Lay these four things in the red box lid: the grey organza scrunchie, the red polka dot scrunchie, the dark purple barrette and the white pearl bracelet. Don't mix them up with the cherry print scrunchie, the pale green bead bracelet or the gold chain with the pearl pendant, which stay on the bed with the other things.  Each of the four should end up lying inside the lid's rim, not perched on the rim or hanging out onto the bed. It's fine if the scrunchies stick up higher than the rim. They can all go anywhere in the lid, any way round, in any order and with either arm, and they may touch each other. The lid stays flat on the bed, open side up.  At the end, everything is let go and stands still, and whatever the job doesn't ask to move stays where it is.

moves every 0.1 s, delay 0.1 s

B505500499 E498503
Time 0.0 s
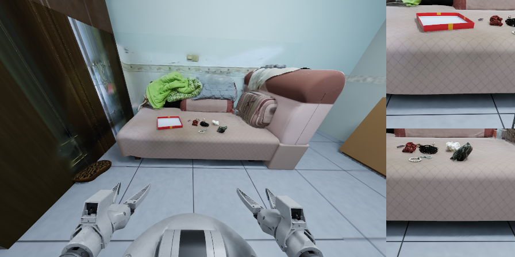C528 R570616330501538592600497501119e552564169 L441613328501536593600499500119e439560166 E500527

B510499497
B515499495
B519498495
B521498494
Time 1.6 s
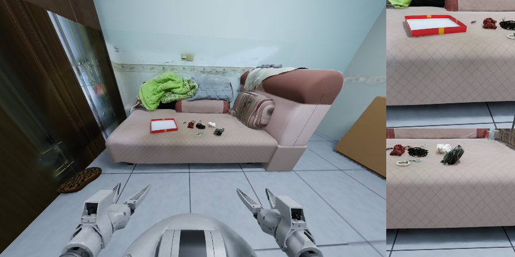C528 R573618329501538592600497500119e554565168 L444614329501536593600499499119e442561166 E500527

B522496494
B522496494
B522496494
B521497494
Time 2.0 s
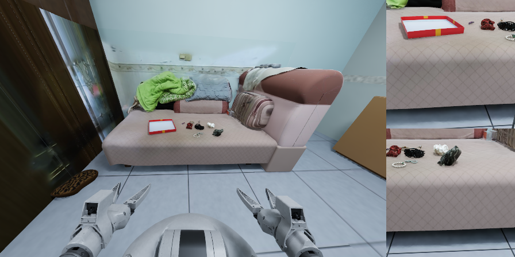C529 R571619328500538592600497501119e553566167 L442615327501536593600499500119e441562164 E500527

B521497494
B521497494
B522497494
B522496494
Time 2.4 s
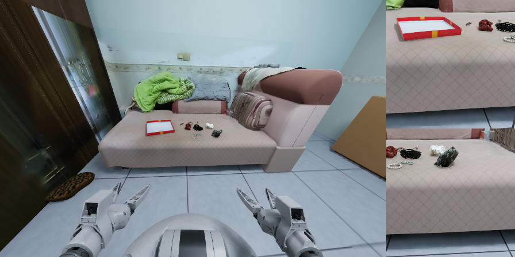C529 R571616327501538592600497500119e552563166 L442613327502536593600499499119e439559164 E500527

B522496493
B522496493
B522497494
B522497494
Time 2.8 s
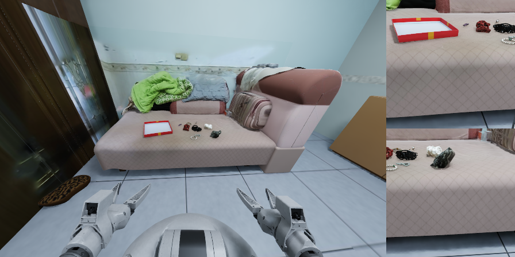C528 R572615328501538592600497500119e554562167 L443612327501536593600499499119e441558164 E500527

B522497494
B522497494
B521497494
B521496494
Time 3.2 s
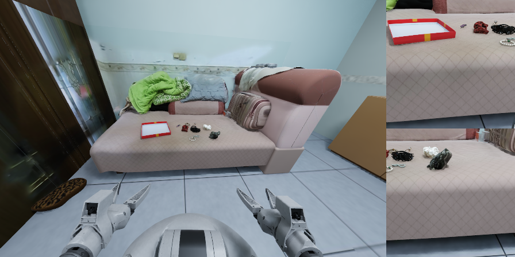C529 R573617329501538592600497500119e554564168 L444613328501536593600499499119e441560165 E500527

B521496494
B522496494
B522497494
B522497494
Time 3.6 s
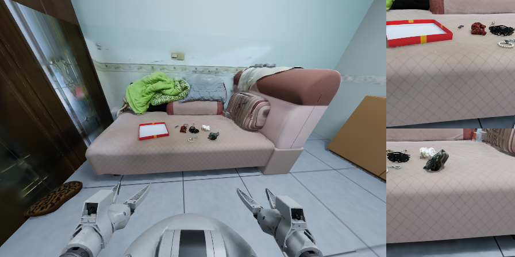C528 R568614331500538592600497501119e551561169 L439610328500536593600499500119e438557166 E500527

B522497494
B522497494
B522497494
B522497494
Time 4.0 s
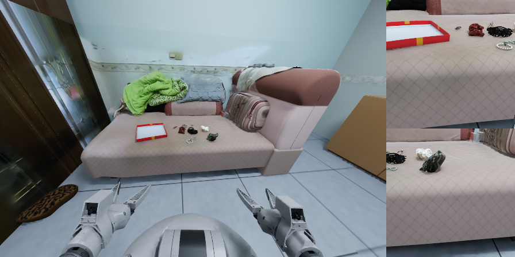C529 R570620327503538592600497498119e549567166 L441616328503536593600499497119e436563166 E500527

B522496494
B522496493
B522496493
B522497494
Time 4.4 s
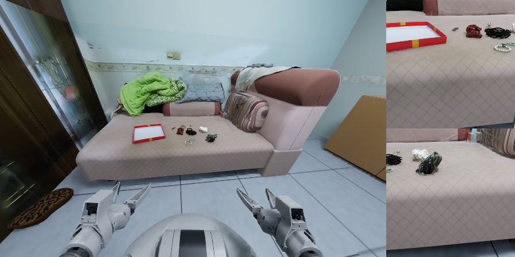C528 R572615329502538592600497499119e551562168 L443611329502536593600499498119e439558166 E500527

B521497494
B521497494
B521497494
B522497494
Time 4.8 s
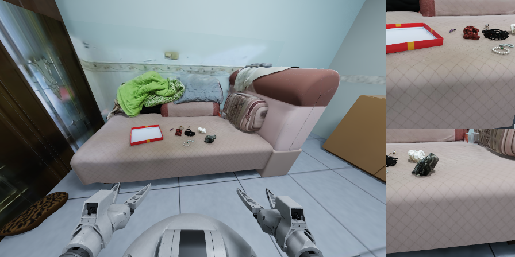C528 R572618329500538592600497501119e554565168 L443614328501536593600499500119e441561165 E500527

B522497494
B522497494
B522496494
B522496494
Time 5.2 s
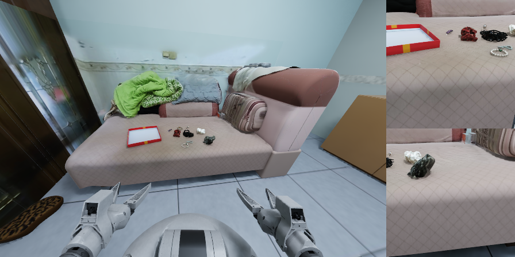C528 R571618330501538592600497500119e551566168 L442615329501536593600499499119e439562166 E500527

B522496494
B522497494
B522497494
B522497493
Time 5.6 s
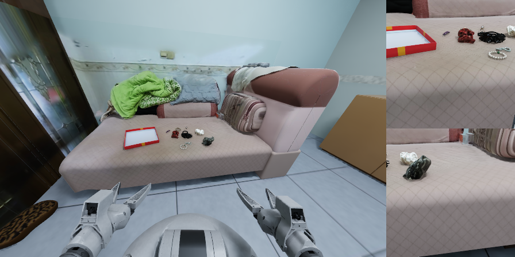C528 R571619331501538592600497500119e552566169 L442615330501536593600499499119e440562167 E500527

B522497494
B522497494
B522497494
B522497494
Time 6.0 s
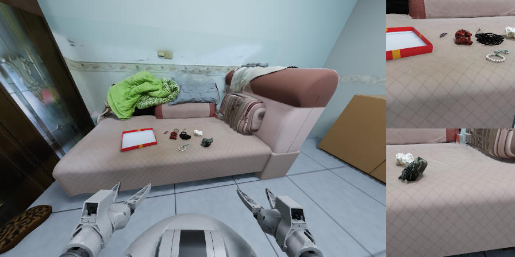C529 R571617329501538592600497500119e552564168 L442613328501536593600499499119e440560165 E500527

B522497494
B521496494
B521496494
B521496494
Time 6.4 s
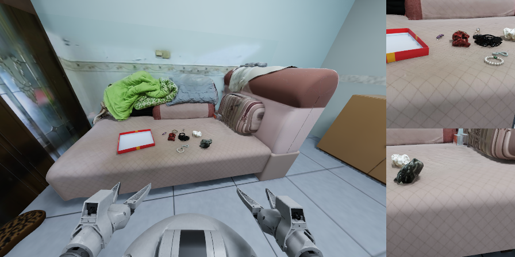C529 R570620326501538592600497500119e550567164 L441617325502536593600499499119e438563163 E500527

B522497494
B522497493
B522497493
B522497494
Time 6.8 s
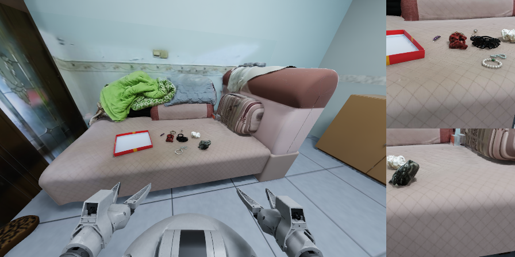C528 R571616328501538592600497500119e552563166 L442612327501536593600499499119e440559164 E500527

B522497494
B522497494
B522497494
B522497494
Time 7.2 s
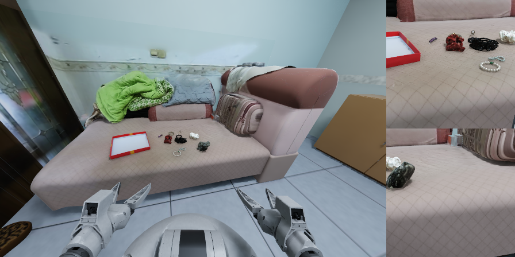C528 R569617328501538592600497500119e551564166 L440613327501536593600499499119e438560164 E500527

B522497494
B522497494
B522497494
B522496494
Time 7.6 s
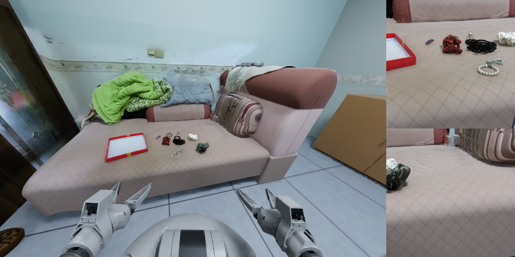C529 R571617329500538592600497501119e554564168 L442614327500536593600499500119e441560164 E500527

B522496494
B522496494
B522497494
B522497494
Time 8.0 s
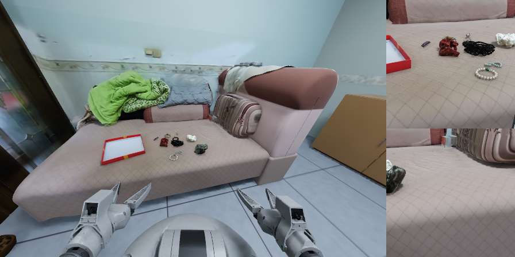C528 R572614332501538592600497500119e554561170 L443610330501536593600499499119e441557168 E500527

B522497494
B522497494
B522497494
B522497493
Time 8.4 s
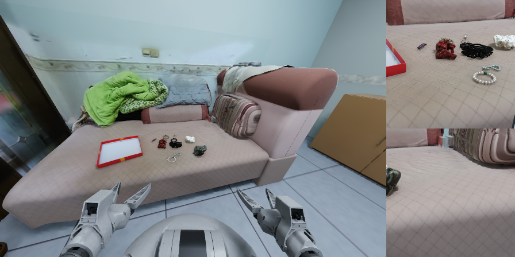C528 R570617330502538592600497500119e550564169 L441613330502536593600499499119e437560168 E500527

B522497493
B522497494
B522497494
B522497494
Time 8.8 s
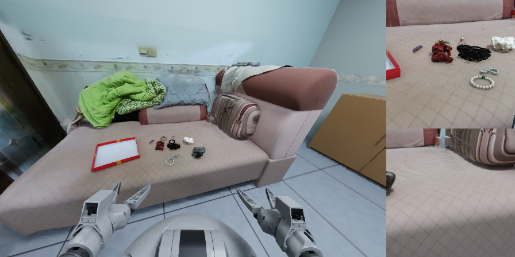C528 R569620330500538592600497502119e552567168 L440617327500536593600499501119e440563164 E500527

B522497494
B522497494
B522497494
B522497494
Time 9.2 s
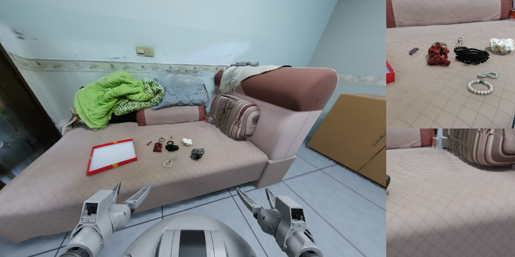C528 R569620330502538592600497499119e548567169 L440616330502536593600499498119e436563168 E500527

B521497494
B521496494
B522496494
B522496494
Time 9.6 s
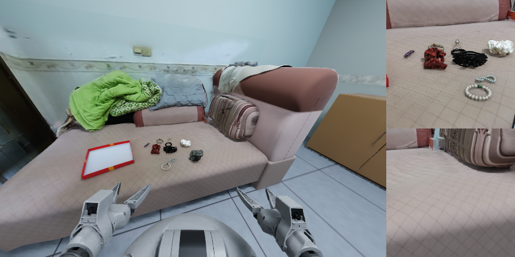C528 R570615331501538592600497500119e550562169 L441611330501536593600499499119e438558167 E500527

B522497494
B522497494
B522497494
B522497493
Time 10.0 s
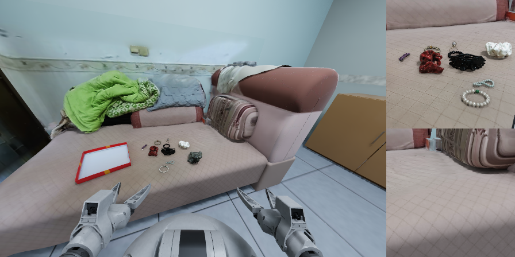C529 R567616327500538592600497501119e549563165 L438613325501536593600499500119e437559162 E500527

B522497494
B522497494
B522497494
B522497494
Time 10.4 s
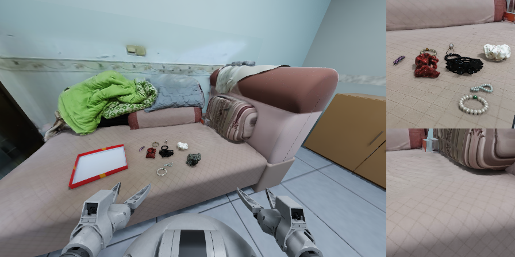C529 R566618329501538592600497500119e547565167 L437615328502536593600499499119e434561165 E500527

B522497494
B522497494
B522497493
B522497493
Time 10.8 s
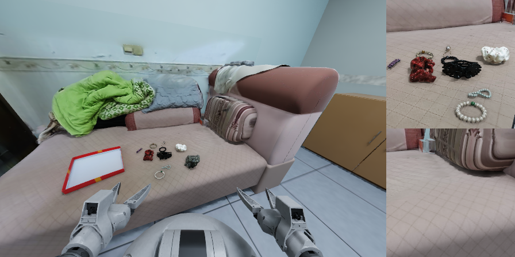C528 R571615331501538592600497501119e553562170 L442611330501536593600499500119e440558167 E500527

B522497494
B522497494
B522497494
B522497494
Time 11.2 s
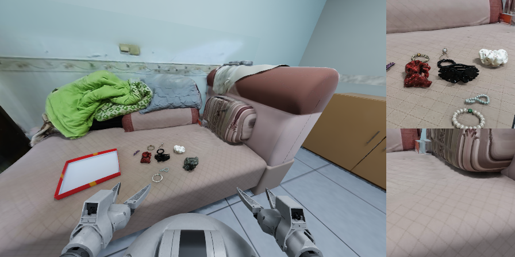C528 R571616331501538592600497500119e551563169 L442613330502536593600499499119e439559168 E500527

B522497494
B522497494
B522497494
B522497494
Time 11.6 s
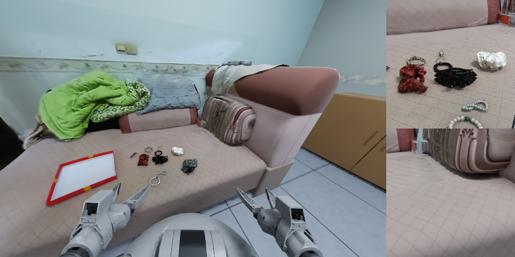C528 R571618328501538592600497500119e552565166 L442614327501536593600499499119e440561164 E500527

B522497494
B517497495
B512498497
B507498498
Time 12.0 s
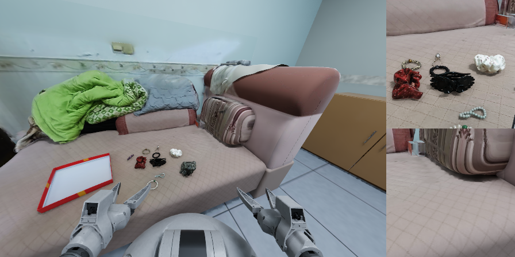C528 R571619333500538592600497501119e553566171 L442615331500536593600499500119e441562168 E500527

hold
hold
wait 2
L494501508498501500500
L489502517496501501500
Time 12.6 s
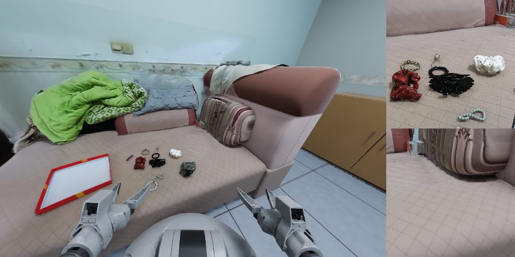C529 R571619329501538592600497500119e552566168 L442616329501537593600499499119e439564167 E500527

L484500529495502501500
L481499536493503501500
L479498541493503501500
L479496543494504501500
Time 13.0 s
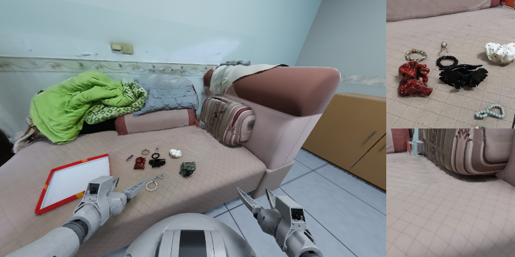C529 R571619329501538592600497500119e552566168 L434618338503547588600500497119e433582180 E500527

L481495540495504501500
L483496535495503501500
L486497528495502501500
L487498524494502501500e444487541
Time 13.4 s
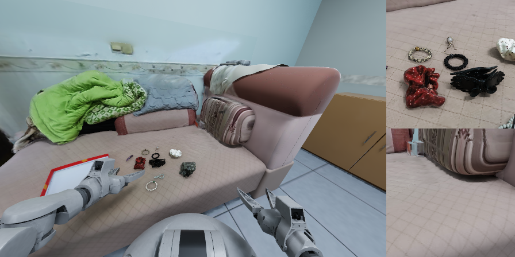C529 R571619329501538592600497500119e552566168 L427619351506555583600500492119e420599206 E500527

L484501523493502502500e431468536
L479503523491502503500e426457539
L473505528487504504500e420442555
L469505532484505505500e423430567
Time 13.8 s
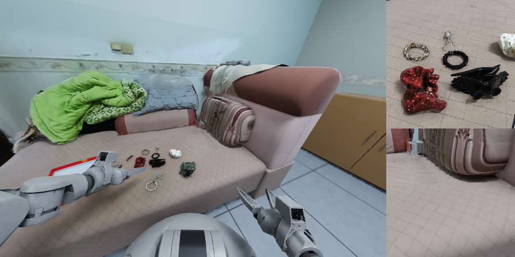C529 R571619329501538592600497500119e552566168 L425621358510562578599499488119e403591220 E500527

L464507536479506507492e429410584
L462509537475507508492e447395594
L462504531478505509494e469399583
L462493527483503508500e489416568
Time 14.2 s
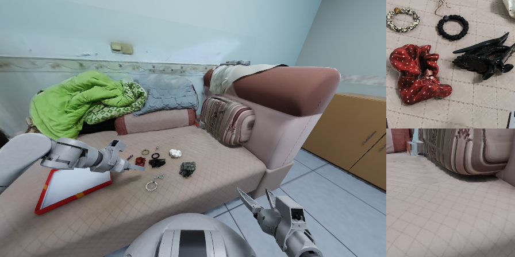C528 R571619329501538592600497500119e552566168 L421631366515583554597497477110e382565247 E500527

L474487523490502505500
L484483521494502503500
L491483516
L492481515503499501500
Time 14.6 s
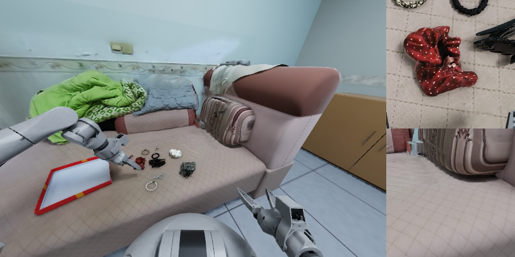C528 R571619329501539592600497500119e552566168 L414633371512592537596498472108e380544266 E500527

L497493506
L498498502
L499498502
L500498502
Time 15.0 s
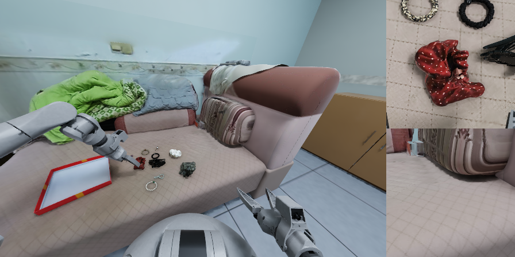C528 R571619329501539592600497500119e552566168 L412630373511592538596500473108e380542268 E500527

L500499501
hold
hold
hold
L500498501
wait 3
L502502510501500500494
L504505519501500500494
L508510526500500499491e508504525
L509509533500500499494e510503530
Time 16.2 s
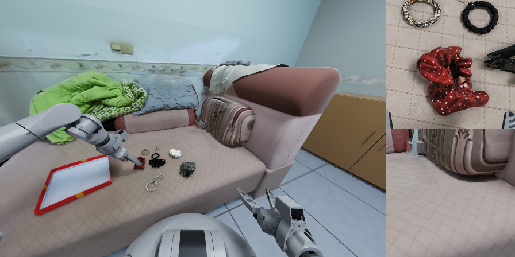C528 R571619329501539592600497500119e552566168 L413633376511592538596500473100e381543271 E500527

L507508533
L508511527
L507519516
L506523510e504500509
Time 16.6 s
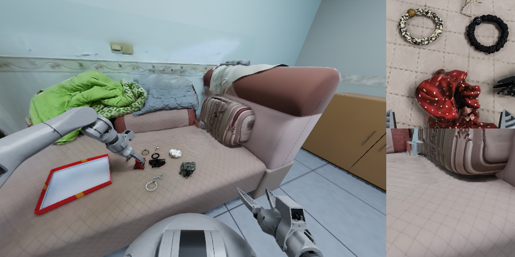C528 R571619329501539592600497500119e552566168 L415638387511592539596500473095e384545280 E500527

L504521507e502496506
L500511509
L499503506502500500460
L500502501501500500460
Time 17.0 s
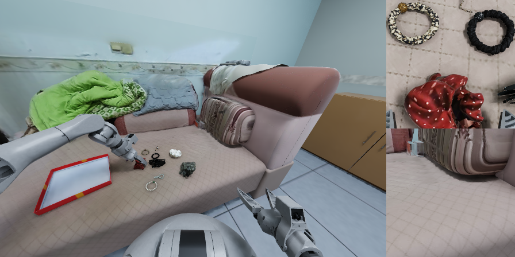C528 R571619329501539592600497500119e552566168 L416645389512591539596499473086e386545282 E500527

L500502499500500500460
L500502499499500501460
L500501500499500501460
L500501499500500500460
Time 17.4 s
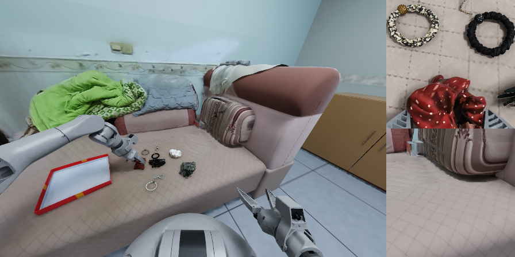C528 R571619329501539592600497500119e552566168 L416645390511591539596499473065e386545282 E500527

L500502499500501500460
L499494498
L498487498
L498476498
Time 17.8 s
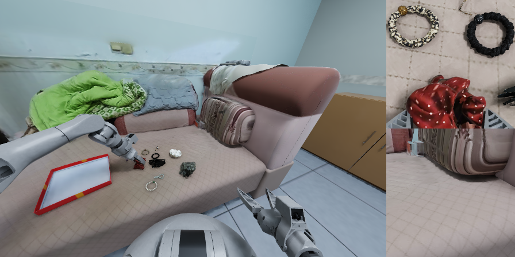C528 R571619329501539592600497500119e552566168 L416644389512591539596499473065e385544282 E500527

L497469499e497480499
L496469500e497478500
L493468503
L495476502
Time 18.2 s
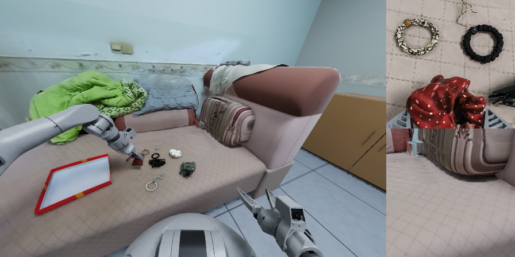C528 R571619329501539592600497500119e552566168 L416634389512591539596499473065e385539282 E500527

L497485500
L499492500
L499497500e500493500
Le500494500
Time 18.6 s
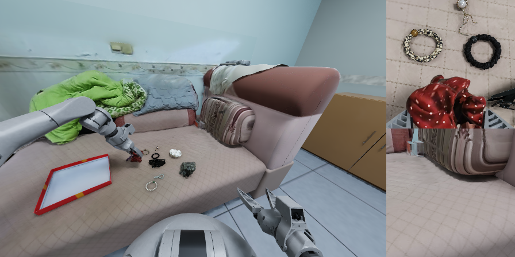C528 R571619329501539592600497500119e552566168 L415629389512591539596499473065e384536282 E500527

L499496502
L500497501
L500499501
hold
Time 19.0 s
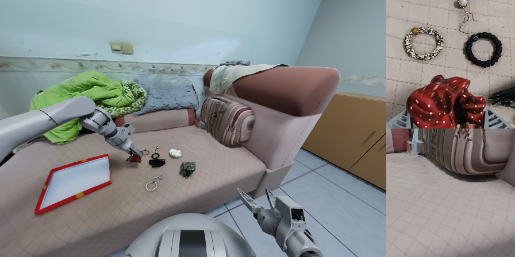C528 R571619329501539592600497500119e552566168 L415629389512591539596499473065e384535281 E500527

L490499497
L480499494
L464500489
L455502484
L444502479
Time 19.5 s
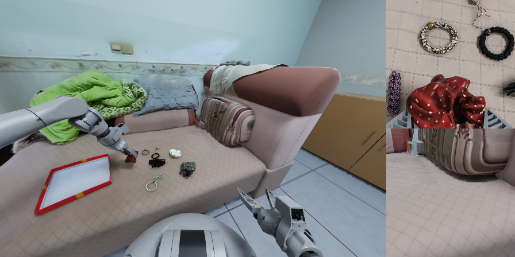C528 R571619329501539592600497500119e552566168 L406628386512591539596499472063e382532277 E500527

L437502477
L434501477
L434501477
L435501477500498501460
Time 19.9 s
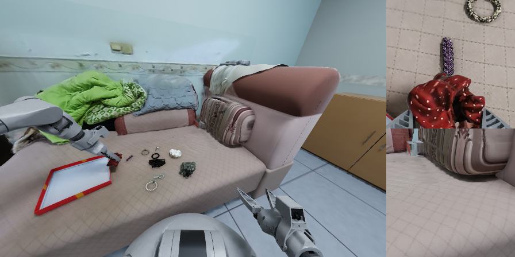C528 R571619329501539592600497500119e552566168 L382626379512591540596500472059e380528267 E500527

L438515468497499500460
L436526460494499500460
L434521463495499500460
L440510473
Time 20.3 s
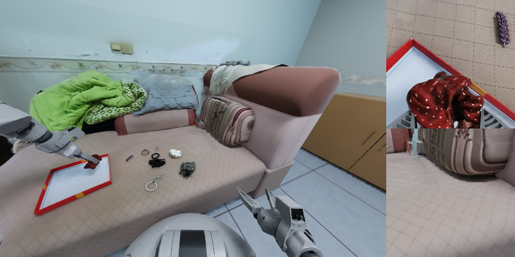C528 R571619329501539592600497500119e552566168 L357627370511591540596500473057e379531262 E500527

L443502480
L455503487
L464509491e501516512
L475520493e502520514
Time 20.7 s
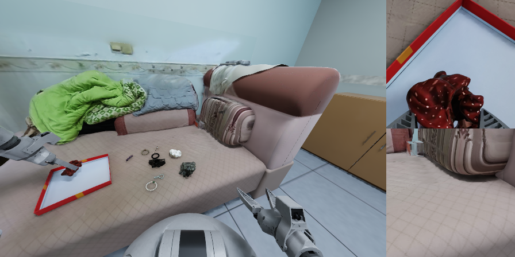C528 R571619329501539592600497500119e552566168 L335629361510592539596500473056e379533265 E500527

L487532495
L494528498
L498521500
L501511501500501499540
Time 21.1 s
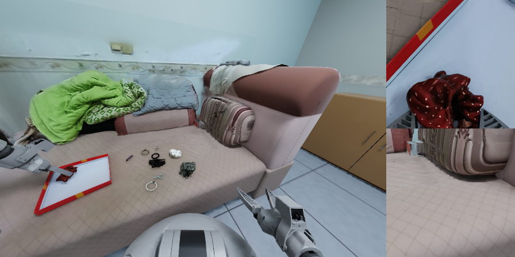C528 R571619329501539592600497500119e552566168 L328639359511591539596500474056e380539270 E500527

L501505500500500500540
L502501500500500500538
L500502498499500500511
L499501498
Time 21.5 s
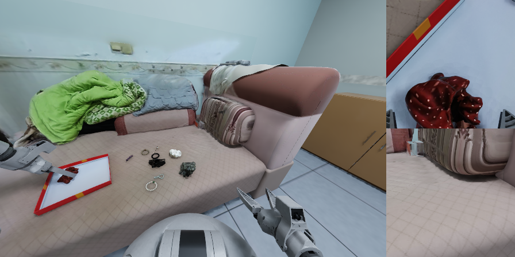C528 R571619329501539592600497500119e552566168 L329640360511591539596500473096e381540271 E500527

hold
L501502499
L501502499
L501502499
L501502499
L501502499
hold
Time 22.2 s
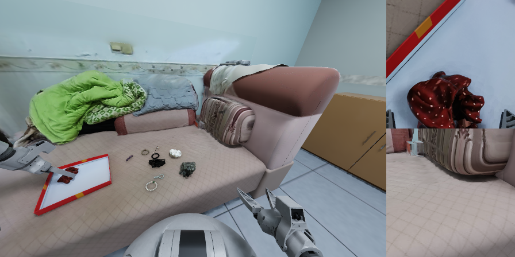C528 R571619329501539592600497500119e552566168 L328641360511591539596499473097e381540271 E500527

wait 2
L500490498
L500481496
L508472500
L516468504
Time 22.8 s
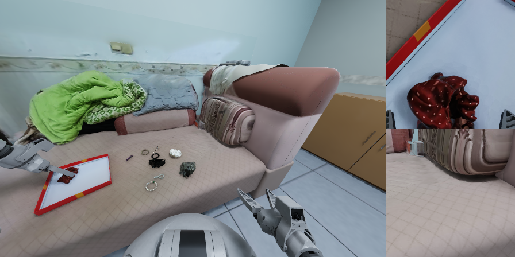C528 R571619329501539592600497500119e552566168 L330636359512591539596499473097e380538269 E500527

L530480513499500502492
L542492522498500502492
L552501526497500501489
L554499531498500500494
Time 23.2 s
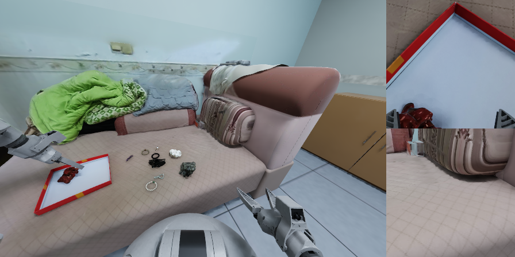C528 R571619329501539592600497500119e552566168 L343629366511592537596500473087e379535265 E500527

L555497534499500500490
L556497535499500500494
L557498535499500500491
L558496536499500500494
